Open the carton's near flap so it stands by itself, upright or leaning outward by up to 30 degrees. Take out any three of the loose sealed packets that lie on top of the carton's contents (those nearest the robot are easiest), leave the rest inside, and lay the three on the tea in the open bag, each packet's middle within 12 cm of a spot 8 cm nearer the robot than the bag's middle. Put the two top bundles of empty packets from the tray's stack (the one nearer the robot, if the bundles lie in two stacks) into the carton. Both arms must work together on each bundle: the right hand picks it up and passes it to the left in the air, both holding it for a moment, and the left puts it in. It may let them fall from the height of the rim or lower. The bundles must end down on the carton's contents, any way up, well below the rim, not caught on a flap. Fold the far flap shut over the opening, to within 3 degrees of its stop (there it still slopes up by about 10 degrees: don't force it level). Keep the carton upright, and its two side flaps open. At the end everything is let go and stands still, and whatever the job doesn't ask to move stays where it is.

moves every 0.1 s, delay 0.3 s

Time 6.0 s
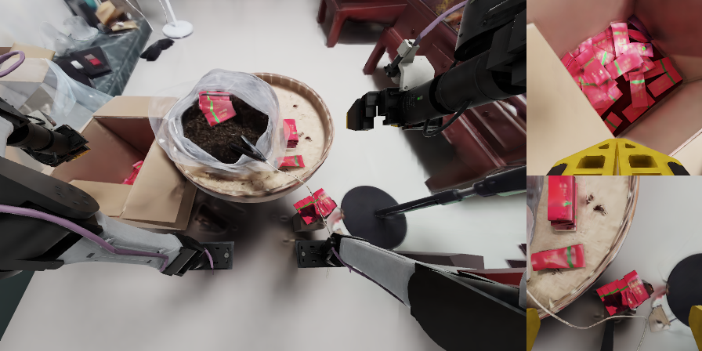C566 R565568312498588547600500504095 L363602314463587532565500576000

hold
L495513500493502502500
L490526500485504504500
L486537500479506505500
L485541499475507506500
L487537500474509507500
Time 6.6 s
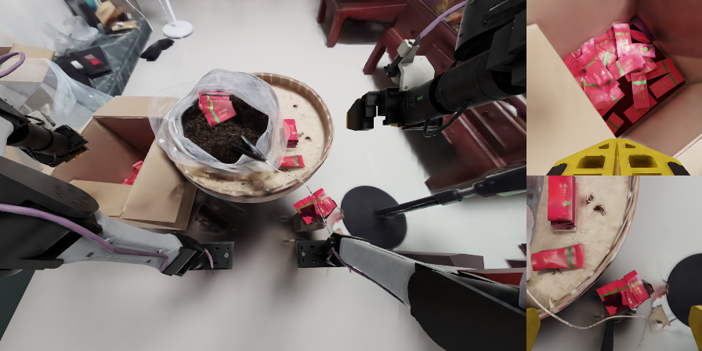C566 R565568312498588547600500504095 L362603314461587530565502576000

L485533500474509508500
L484531499474509509500
L484532497474509509500
L485533496473509508500
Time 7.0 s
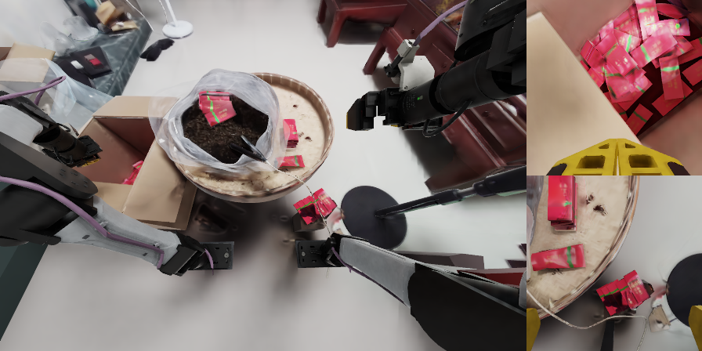C566 R565568312498588547600500504095 L357617314459591511568522570000

L485533497473509508500
L484532498472509508500
L485532497472509508500
L486533496472508508500
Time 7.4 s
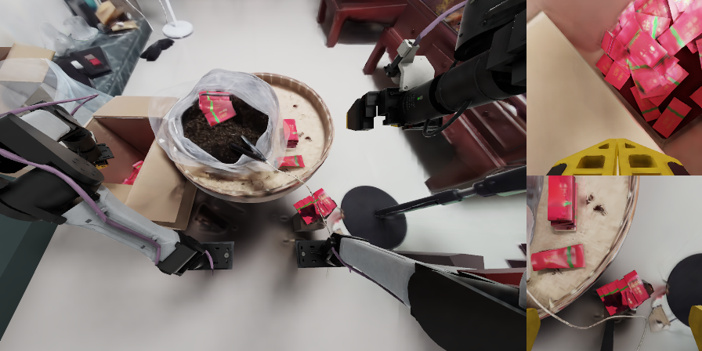C566 R565568312498588547600500504095 L352629314452588493570543557000

L486533495471508508500
L488531495472507507500
L490528495473507506500
L493526493474505505500
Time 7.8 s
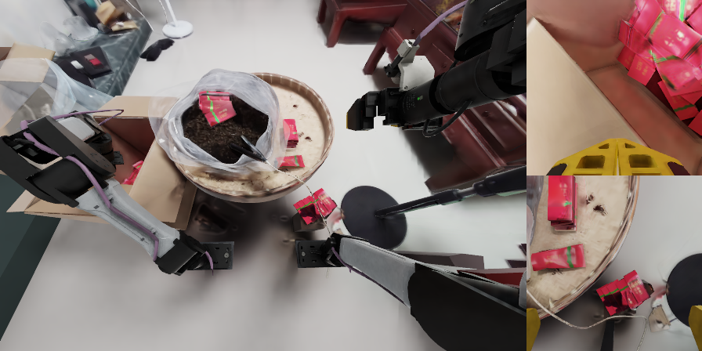C566 R565568312498588547600500504095 L346642314445580476570560539000

L494525492474504504500
L496526490474503502500
L500528487473503501500
L505518487478502499500
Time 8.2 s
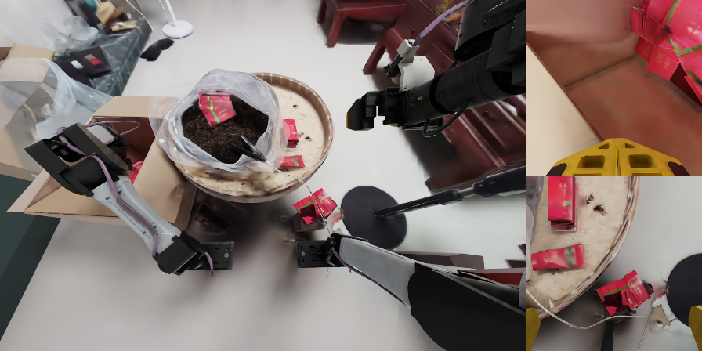C566 R565568312498588547600500504095 L341653314438569463567571521000

L507515486479502499500
L506512487480502499500
L504512489481502499500
L506510485484502498500
